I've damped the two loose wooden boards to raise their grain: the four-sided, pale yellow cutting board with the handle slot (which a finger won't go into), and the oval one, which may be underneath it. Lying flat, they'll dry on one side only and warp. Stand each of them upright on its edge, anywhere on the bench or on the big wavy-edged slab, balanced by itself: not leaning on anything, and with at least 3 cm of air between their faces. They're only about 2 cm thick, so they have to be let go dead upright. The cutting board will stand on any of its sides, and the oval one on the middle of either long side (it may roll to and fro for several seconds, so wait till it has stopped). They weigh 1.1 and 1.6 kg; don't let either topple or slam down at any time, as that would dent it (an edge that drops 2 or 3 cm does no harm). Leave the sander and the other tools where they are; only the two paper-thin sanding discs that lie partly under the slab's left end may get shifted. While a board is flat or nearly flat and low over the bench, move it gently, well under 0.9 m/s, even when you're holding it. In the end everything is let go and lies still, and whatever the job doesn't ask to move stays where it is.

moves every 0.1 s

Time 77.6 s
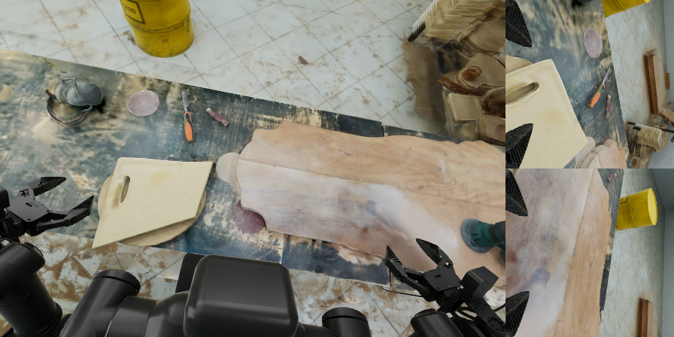C569 R621671265483556581598501520095e590683174 L402673302543557570586498449095e400684205

L504502503499503502460
L509505506498505504460
L511507508498506505460
L511507508498507506460e485486496
L511507508497507506460e483483496
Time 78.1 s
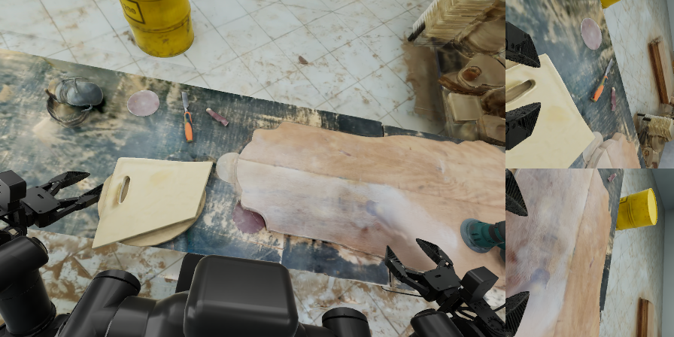C569 R621671265483556581598501520095e590683174 L407674305545561565581502442050e396681205

L509507505496506505460
L511508506497507505463
L511508507498507505477
L510507507497506505490
L510507508497506505500e485485506
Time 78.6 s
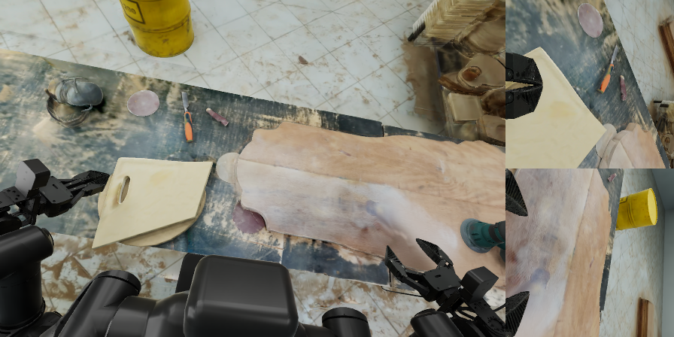C569 R621671265483556581598501520095e590683174 L412678309545569557573508432000e389675208

L510507508498506505500e485485506
L510508506497507505500
L511508506497507505500
L511507507497507505500
L511507507497506505500
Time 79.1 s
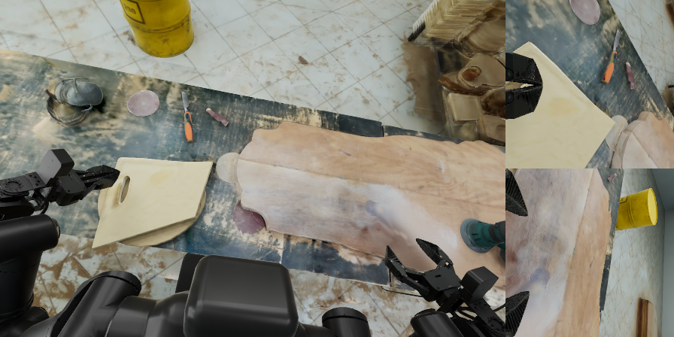C569 R621671265483556581598501520095e590683174 L418681313545575549564511424000e383668213

L510507508498506505500
L511506508498507505500
L511506508498507505500
L511506508498507505500
L511506508497506505500
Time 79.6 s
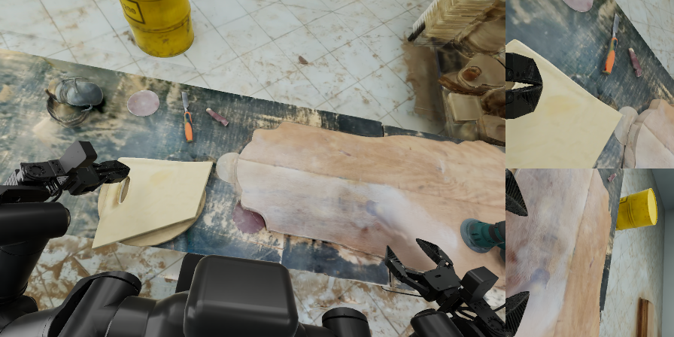C569 R621671265483556581598501520095e590683174 L422684316543580542554514417000e378663220

L510506508497506505500
L510506508498507505500
L511506508498507505500
L511506508498506505500
L510505508498506505500
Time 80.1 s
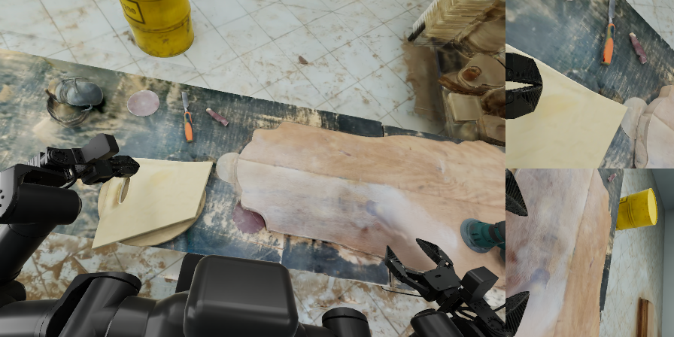C569 R621671265483556581598501520095e590683174 L428687321539586533542515411000e375654231

L510506508497506505500
L510505508497507505500
L510505508498507506500
L510505509498506506500
L510505508498506505500
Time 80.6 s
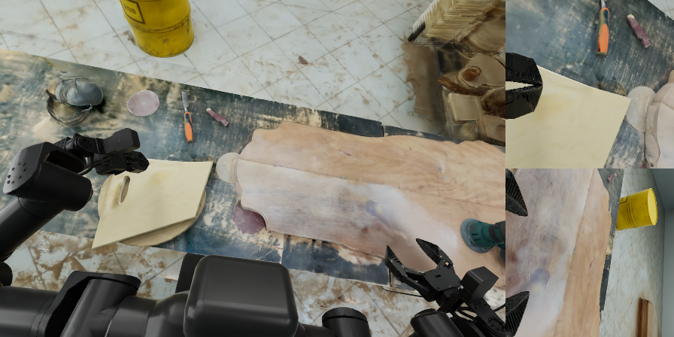C569 R621671265483556581598501520095e590683174 L433690324535590525531514406000e373645241

L509504509498506505500
L509505509498506505500
L507504510499506506500
L505503510499506506500
L505503510497505507500e519419526
